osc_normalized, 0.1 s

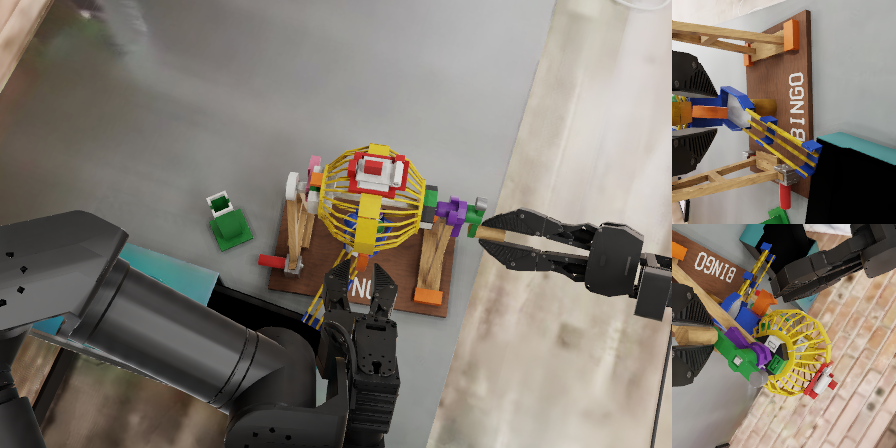R 438 -159 168, 33 90 -29, 85 -15 50, 17. L 389 8 153, 74 -7 -67, 16 98 7, 30. Camera 154 42 1013, 33 0 -94, -1 -100 0

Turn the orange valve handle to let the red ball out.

[0.000, 0.000, 0.000, 0.000, 0.000, 0.000, 0.79, 0.003, -0.007, -0.016, 0.008, 0.016, -0.025, 0.44]
